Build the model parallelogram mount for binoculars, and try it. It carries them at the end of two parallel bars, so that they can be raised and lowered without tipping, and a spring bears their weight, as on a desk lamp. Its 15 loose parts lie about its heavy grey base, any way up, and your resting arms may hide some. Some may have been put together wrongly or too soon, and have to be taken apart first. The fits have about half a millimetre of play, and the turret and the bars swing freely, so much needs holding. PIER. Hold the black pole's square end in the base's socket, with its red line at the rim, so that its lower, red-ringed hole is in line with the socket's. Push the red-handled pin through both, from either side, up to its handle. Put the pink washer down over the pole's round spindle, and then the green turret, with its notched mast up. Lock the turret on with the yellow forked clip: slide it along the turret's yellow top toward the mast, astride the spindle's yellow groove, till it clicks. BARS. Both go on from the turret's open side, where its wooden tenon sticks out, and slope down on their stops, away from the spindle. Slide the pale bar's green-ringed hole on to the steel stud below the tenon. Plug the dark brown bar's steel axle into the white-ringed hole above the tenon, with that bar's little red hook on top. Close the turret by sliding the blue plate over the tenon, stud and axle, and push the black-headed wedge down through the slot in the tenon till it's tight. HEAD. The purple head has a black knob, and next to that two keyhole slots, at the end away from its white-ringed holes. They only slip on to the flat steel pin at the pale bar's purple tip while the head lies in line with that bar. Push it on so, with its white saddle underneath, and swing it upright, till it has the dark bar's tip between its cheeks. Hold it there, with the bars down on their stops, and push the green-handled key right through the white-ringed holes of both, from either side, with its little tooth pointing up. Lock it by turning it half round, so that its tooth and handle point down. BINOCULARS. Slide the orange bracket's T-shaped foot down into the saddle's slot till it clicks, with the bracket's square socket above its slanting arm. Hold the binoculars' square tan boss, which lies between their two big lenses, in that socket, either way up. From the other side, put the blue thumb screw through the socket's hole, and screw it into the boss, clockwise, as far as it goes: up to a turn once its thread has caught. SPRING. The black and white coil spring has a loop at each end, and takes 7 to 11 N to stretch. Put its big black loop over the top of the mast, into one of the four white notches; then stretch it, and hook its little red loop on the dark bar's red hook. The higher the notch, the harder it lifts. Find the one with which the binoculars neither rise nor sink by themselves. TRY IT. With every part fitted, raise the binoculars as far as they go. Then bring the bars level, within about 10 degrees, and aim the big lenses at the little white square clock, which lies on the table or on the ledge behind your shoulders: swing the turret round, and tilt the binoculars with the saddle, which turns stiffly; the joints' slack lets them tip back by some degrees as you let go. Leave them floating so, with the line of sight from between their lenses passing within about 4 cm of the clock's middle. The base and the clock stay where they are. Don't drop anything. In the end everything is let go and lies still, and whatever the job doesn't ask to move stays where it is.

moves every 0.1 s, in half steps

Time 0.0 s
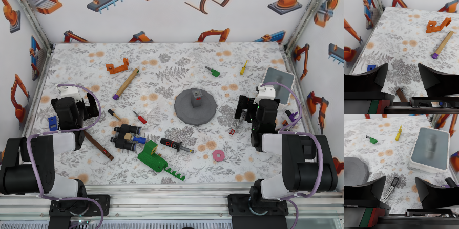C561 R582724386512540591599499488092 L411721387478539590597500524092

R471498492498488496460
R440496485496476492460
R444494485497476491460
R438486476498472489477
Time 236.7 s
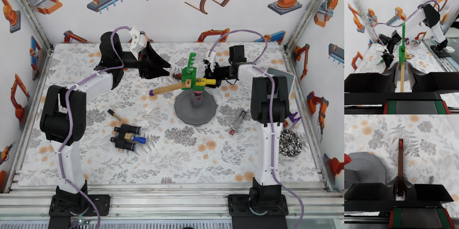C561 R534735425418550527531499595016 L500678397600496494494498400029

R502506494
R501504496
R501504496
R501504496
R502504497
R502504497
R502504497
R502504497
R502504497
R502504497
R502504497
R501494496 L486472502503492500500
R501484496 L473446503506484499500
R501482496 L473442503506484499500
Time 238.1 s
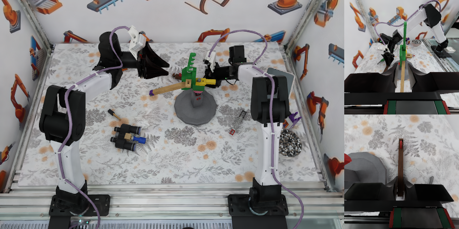C561 R534735425418550527531499595016 L499678397600497495495497400029

R502476497 L468414500509480497500
R501468496 L465396498515478496500
R501462496 L461388497515476496500
R517426475496512495490 L450372499515470493500
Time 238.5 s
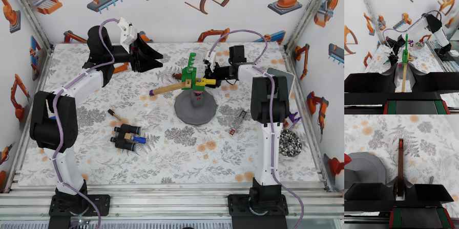C561 R534735425418551527531500595016 L493666398600495505505502400029

R535392454494524491490 L443362502515464493500
R552362436495536487490 L440352502515462493500
R542366471507528490490 L458386500509472494500
R538352470509530494490 L458378500512470494500
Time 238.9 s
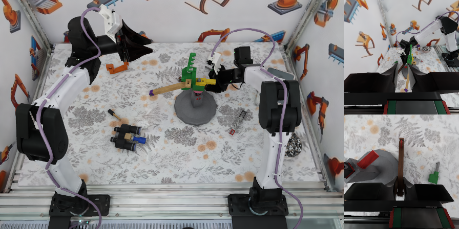C561 R540727413426560531544507590016 L485651400598492520520509402028

R547358472515536493490 L458382500510472492500
R561354455513546492490 L451370500510468492500
R550364481519536494490 L461384493512476494513
R551366494525536496490 L479400481519476497513
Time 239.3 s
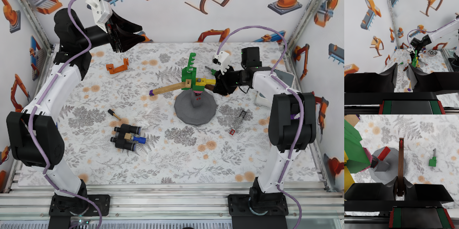C561 R546716403436565541559507581016 L479640401595489531532511406037

R553382491522536496490 L496418471524474500509
R551398482519534497490 L502430472526474501500
R554384482524538497490 L505434465531470505500
R556378478527540497490 L506442463534468507500
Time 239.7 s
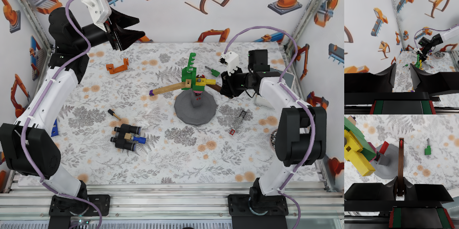C561 R552710396446568550572506570016 L479632399591486539541521411041

R550388484527536497490 L503452471529470508500
R554388482528538498490 L500452468532468510500
R559392475528542498490 L497454466534464511500
R551404479526536498490 L497462466529470511500
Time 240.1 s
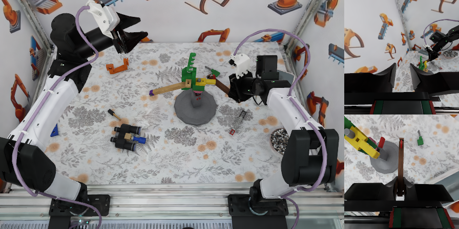C561 R559704389458568559583503556016 L482628394586485548550533420041

R554396479527540499490 L495458462531468515500
R557394474530542499490 L491456460532462517500
R549406478527536499490 L492466465527468514500
R553400473529538501490 L488466458529466518500
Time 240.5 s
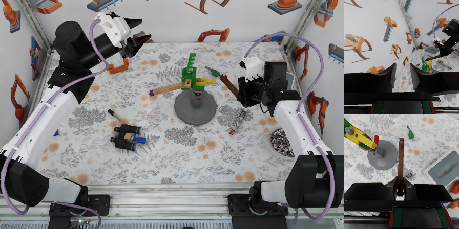C561 R565698382470567568591501541016 L483625389581485556556546431041

R557396471530542502490 L484468457530462521500
R550408477529536501490 L485474462525468517500
R552400471532538500490 L483472454527468521500
R555398467533542501490 L476476454530464523500
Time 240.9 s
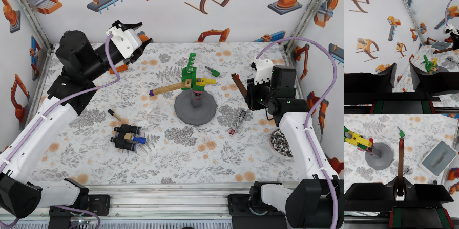C561 R570693376481565574597500525016 L484625384575486565559558443041

R548406473530536502490 L477480460525468520500
R553398469533538501490 L479480449527468524500
R556396466533540501490 L472480446528462527500
R530402465529516501490 L474488433529460532500
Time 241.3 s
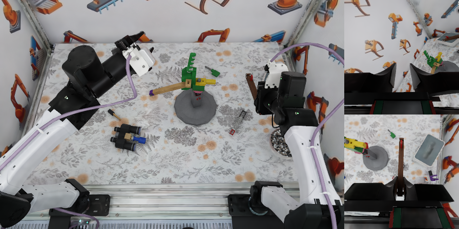C561 R576688369493561579600501508016 L486626376569489571556570456041

R500408468526490498490 L468490427532458535500
R472416478521468498490 L459498430531454536500
R454414482522454496490 L453506431530452538500
R444402490528446495490 L450512431527452538500
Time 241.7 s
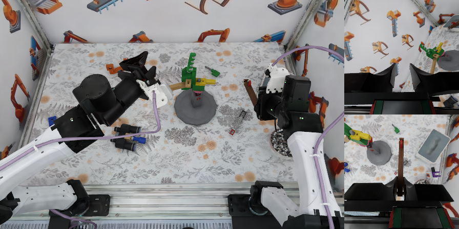C561 R573687363485564575598504517016 L488632363562494578545585471041

R437400493531444495490 L448512432528452537500
R450406499532454496490 L444494454524460524500
R447412502531456497490 L442492457523462519500
R443416504531454497490 L442494454523462516500
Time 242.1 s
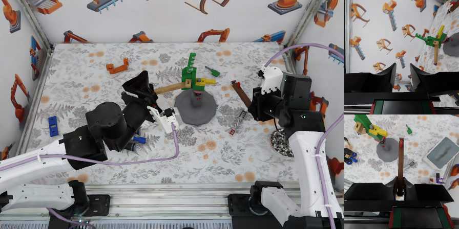C561 R567685361470564571594505535016 L487639354551498586529595485041

R445414505531456497490 L451496448520468514500
R444412507533456498490 L453506448517470514500
R441412508533456498490 L451512451517468514500
R441412508534456500490 L453520448515470513500
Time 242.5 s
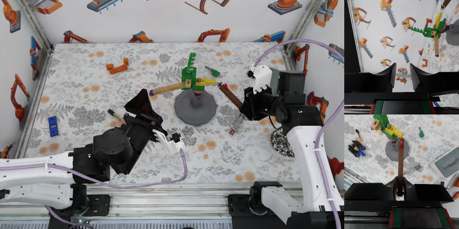C561 R559684361457564563586507551016 L486646345544498590515599495041

R437414510533456501490 L456528452512472514500
R437414510535458502490 L457532457511470512500
R434414510535458502490 L460544460510472514500
R453416511535468502490 L468528473507478507500
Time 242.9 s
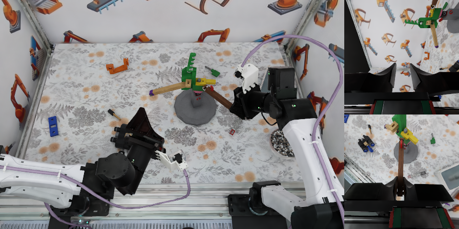C561 R550683360446564555575508565016 L484656337536497593503600502041

R451414514535468505490 L475534487504480508500
R445414515536464508490 L478540500504480505500
R433414516536458508490 L486562500505482511500
R426414519536458511490 L493558527505486511500
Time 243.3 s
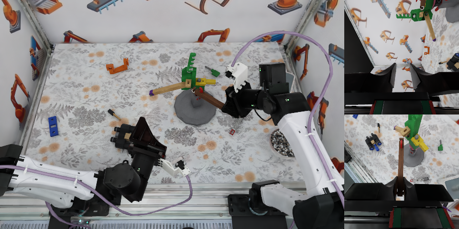C561 R543683360438563546566509575016 L483667337528498596493600505041

R424412522538458512490 L496536551502490504500
R422410524540458513490 L498518572502492497500
R421406530541458514490 L515506576502502494500
R418404533543458518490 L530502579502510494500
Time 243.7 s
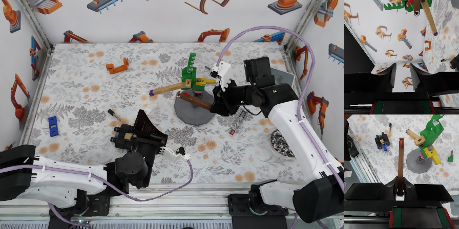C561 R533683361430563534552512585016 L480673349518499598486599504041

R415404534542458520490 L536490581501512491500
R438406530542466520490 L535480554501514488500
R428404533543464523490 L539470552501516488500
R417402535542460524490 L539468556502514490500
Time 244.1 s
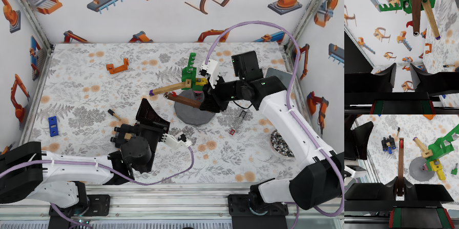C561 R524683363424560524539512591016 L482673360519499598487599504041

R413404537542460524490 L534470560501510491500
R409406536541458526490 L530474538503510492500
R415408534541460526490 L525476513503512492500
R415404534539462527490 L523476502503510492500
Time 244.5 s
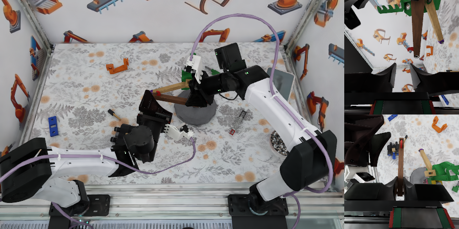C561 R512683366419557512523513596016 L484673366521499598487599504041

R431406530539468527490 L519476501501508491500
R440408526538472526490 L514476500501506491500
R448408525538474526490 L514474500501506491500
R451408524536476525490 L512476501503504492500
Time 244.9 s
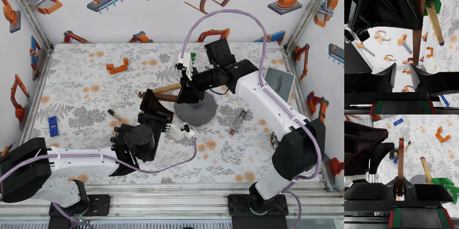C561 R505682368416554505514512598016 L485672366522498597489599504041

R455412522536478525490 L506484499502504494500
R459412520534480524490 L501492498
R460412519534480524490 L500494497
R462412520534480524490 L498494499
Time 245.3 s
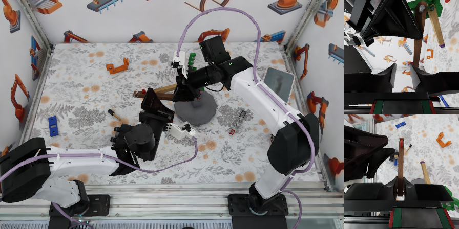C561 R502682370415552502509511599016 L486671366524498597490599504041

R463414518533482523490 L497494498
R467416516531484522490 L497494498
R472416512531486522490 L497494498
R479416510531486522490 L496494499
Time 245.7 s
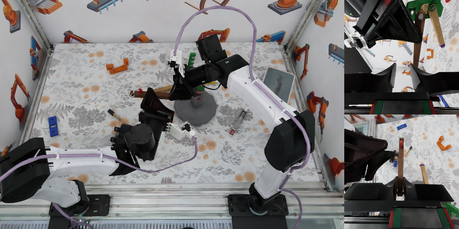C561 R499681370414551500506511599016 L486670366524498597491599505041

R480416511531488522490 L497496500
R482416512530488521490
R482418512530488521490
R485426511526490518490
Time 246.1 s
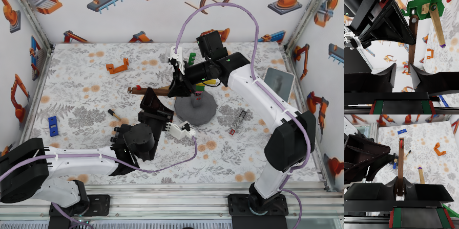C561 R498678371412548500503506600016 L486670366524497597491600505041

R491448506520494514490
R497468500511498508490
R501478498508500503490
R502482497
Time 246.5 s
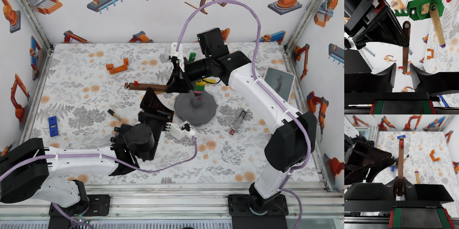C561 R497673372410544500500500600016 L486670366524497597491600505041

R504484498
R504488498
R502494497
hold
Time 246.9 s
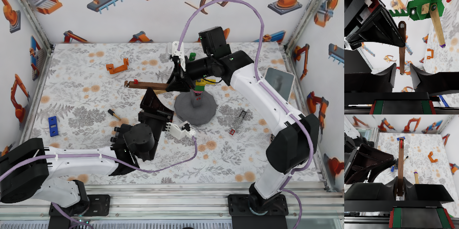C561 R497671372410543501500497600016 L486670366524497597491600505041

R502506501
R502508501
R502508501
R502508501
R502508501
R502506501
R500506500
R500506500
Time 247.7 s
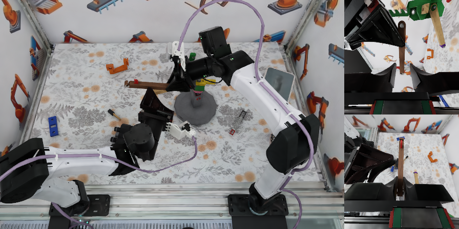C561 R497670372410543502500497600016 L486670366524497597491600505041

R500506500
R500506500
R500506500 L504498515
R500504500 L507498529499502504500
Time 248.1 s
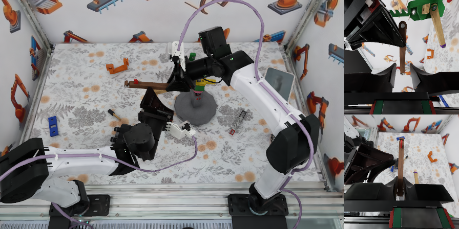C561 R497671372410543502500497600016 L486669366524497597492600505041

R501504498 L509498540
R501504498 L512506542499504509500
R500504500 L516516536498504510500
R500504500 L517520524498506510500
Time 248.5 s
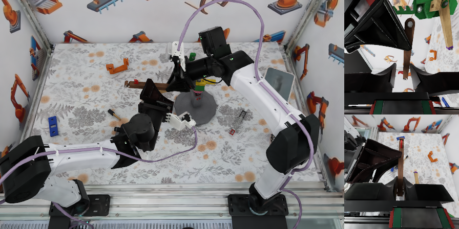C561 R497671372410543502500497600016 L486667372524496597492600506041

L516520519497504508500
L515518520497504508500
L514518522497502508500
L511518522498500506500
